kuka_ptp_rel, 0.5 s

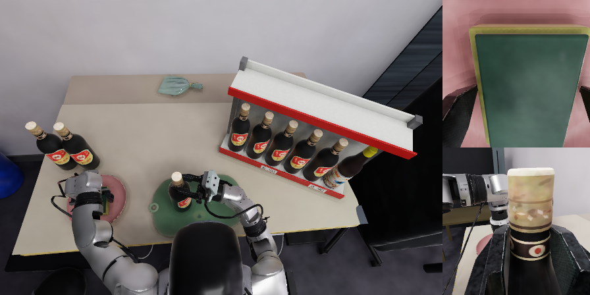R joints -36 -15 15 -23 36 34 36, 263 74 211, 21 96 17, 98 -21 -1, 29. L joints -62 58 -31 49 -6 82 -57, 272 352 20, 9 2 -100, 12 -99 -1, 82. Camera 12 15 855, 49 -10 -87, -5 -100 8

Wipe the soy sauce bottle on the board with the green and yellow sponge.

R: GRIP(0.0)
L: PTP_REL {A1 -0.25, A2 -0.08, A3 -0.40, A4 0.29, A5 0.09, A6 -0.21, A7 -0.11}
L: GRIP(40.4)
